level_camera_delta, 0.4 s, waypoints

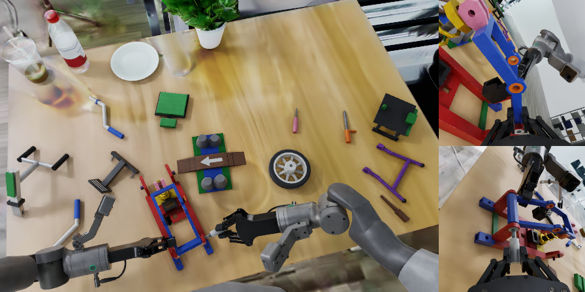R 4 808 162, -93 35 -8, -32 -71 63, 14. L -108 799 137, 96 11 24, 20 -90 -39, 11. Camera 878, 0 90 43, 100 0 0

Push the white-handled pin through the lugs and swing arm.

R490499495500500500486 L500500500500500500489
